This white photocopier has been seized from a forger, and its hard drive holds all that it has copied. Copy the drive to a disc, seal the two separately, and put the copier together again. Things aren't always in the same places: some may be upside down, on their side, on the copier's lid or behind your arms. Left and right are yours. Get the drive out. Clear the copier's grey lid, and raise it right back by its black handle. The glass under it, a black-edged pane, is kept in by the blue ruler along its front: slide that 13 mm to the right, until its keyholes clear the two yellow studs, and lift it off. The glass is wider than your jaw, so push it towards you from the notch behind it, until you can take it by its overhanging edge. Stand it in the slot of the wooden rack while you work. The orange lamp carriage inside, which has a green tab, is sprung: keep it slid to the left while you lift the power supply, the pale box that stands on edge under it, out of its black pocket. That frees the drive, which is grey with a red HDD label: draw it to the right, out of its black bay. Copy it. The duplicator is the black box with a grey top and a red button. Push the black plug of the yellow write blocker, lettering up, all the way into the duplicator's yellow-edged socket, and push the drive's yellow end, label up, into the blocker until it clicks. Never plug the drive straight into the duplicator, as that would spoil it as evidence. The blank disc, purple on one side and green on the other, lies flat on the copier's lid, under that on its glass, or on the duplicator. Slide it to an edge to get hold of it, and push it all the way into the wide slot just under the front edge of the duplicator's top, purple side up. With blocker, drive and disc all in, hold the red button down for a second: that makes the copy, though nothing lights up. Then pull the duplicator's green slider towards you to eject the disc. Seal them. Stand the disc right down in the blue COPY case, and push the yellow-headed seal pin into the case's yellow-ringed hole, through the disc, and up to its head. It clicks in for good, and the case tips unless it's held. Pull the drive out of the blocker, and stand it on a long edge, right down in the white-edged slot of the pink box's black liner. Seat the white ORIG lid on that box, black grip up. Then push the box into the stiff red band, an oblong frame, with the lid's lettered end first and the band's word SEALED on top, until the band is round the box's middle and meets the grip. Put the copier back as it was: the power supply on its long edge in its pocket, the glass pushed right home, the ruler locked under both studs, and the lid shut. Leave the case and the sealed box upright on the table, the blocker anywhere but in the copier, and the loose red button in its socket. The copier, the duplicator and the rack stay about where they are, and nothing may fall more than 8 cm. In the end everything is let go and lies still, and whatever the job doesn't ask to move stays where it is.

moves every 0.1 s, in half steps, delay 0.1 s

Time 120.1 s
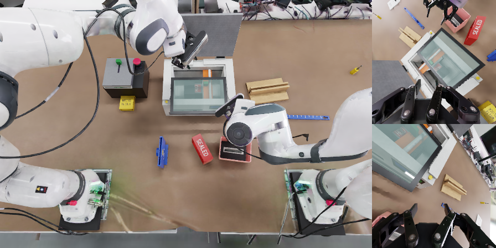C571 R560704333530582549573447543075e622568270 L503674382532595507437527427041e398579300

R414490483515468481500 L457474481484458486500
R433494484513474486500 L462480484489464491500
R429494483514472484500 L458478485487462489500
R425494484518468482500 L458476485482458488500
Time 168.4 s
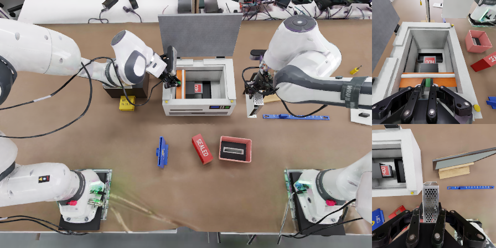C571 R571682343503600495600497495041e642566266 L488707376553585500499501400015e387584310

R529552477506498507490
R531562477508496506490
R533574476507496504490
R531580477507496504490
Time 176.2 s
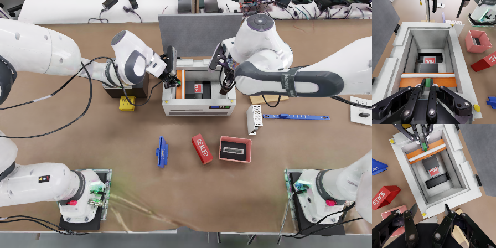C571 R538688362492600504538499593075e618572280 L488707376553585500499501400015e387584310

R408526555498456507500
R421524543498464507500
R421528545496462507500
R421532545496458507500
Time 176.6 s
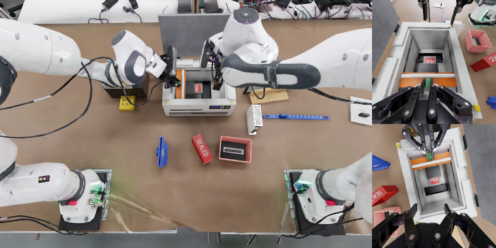C571 R529689368490599504520498598075e611576285 L488707376553585500499501400015e387584310

R429544537496462507500
R438556530496470507500
R451554518496480507500
R461554509496488507500
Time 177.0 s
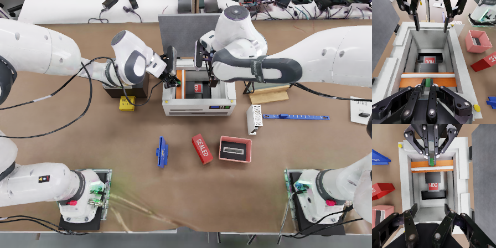C571 R524694374490599502505499600075e605581290 L488707376553585500499501400015e387584310

R466548505498492507500
R468544503498494507500
R470540502498494507500
R470534502498494509500
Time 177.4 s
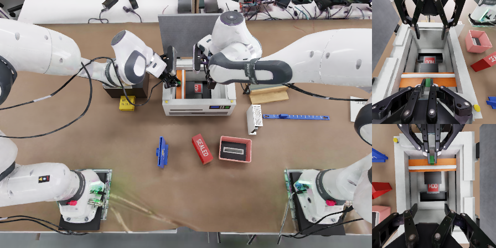C571 R523699374490600501503499600075e603583293 L488707376553585500499501400015e387584310

R472532504498494509500
R472532504498494509500
R473534501496494509500
R473536501496496507500
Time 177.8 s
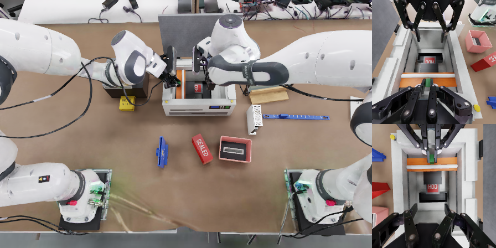C571 R522701374490599502503499600075e602584293 L488707376553585500499501400015e387584310

R475532501498496507500
R473528501498496507500
R473522501498496509500
R473518501498496509500
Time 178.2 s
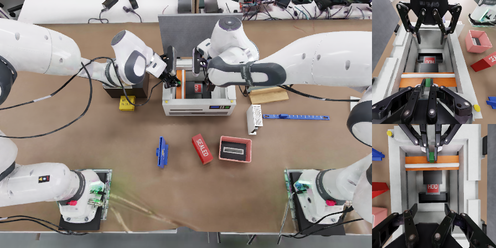C571 R523704374490600501503499600075e601585294 L488707376553585500499501400015e387584310

R473516501498496509500
R475516499498496509500
R479516500498496507500
R484512501
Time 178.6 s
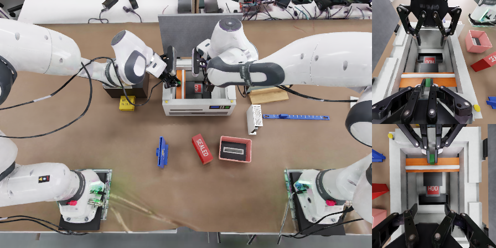C571 R521705374488599501502500600075e601586294 L488707376553585500499501400015e387584310

R490506503
R493500504
R496496501
R500496500
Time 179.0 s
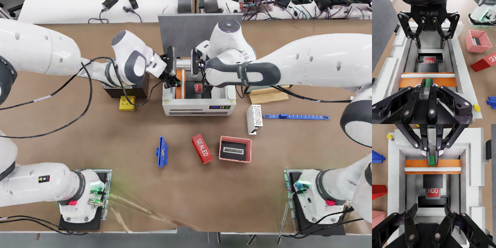C571 R519706375486599500501500600075e599587295 L488707376553585500499501400015e387584310

R501496498
R503498497
R503498497
R503498497
R503498497
R503498497
R503498497
R503498497
R503498497
R503498497
R503498497
R503498497
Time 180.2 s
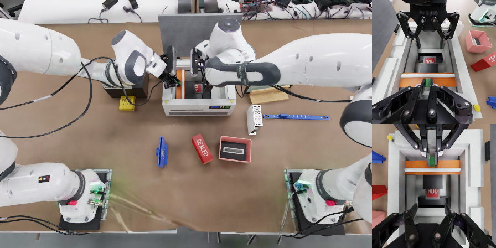C571 R519706375486599500501500600075e599587295 L488707376553585500499501400015e387584310

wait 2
R496508499
R488516501499500498500
R480526502
R472534504
R467544509501498498500
R464548512
R469540515
